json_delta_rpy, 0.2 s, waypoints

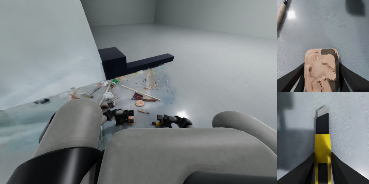R 345 -151 17, 5 48 -87, 99 -11 0, 29. L 376 131 47, -4 -57 -82, -100 6 0, 52. Base. Camera 63 56 741, 69 0 -72, -1 -100 0

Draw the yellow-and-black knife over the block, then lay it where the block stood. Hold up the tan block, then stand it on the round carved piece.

{"right": {"position": {"x": 6.1, "y": 2.5, "z": 24.9}, "rotation": {"roll": 0.3, "pitch": -1.0, "yaw": 0.3}, "grip": 0.00}, "left": {"position": {"x": -0.4, "y": -4.1, "z": 16.6}, "rotation": {"roll": -0.4, "pitch": -0.2, "yaw": -0.2}, "grip": 0.12}, "base": {"forward": 0.1, "left": -0.1, "turn_left": 0.0}}
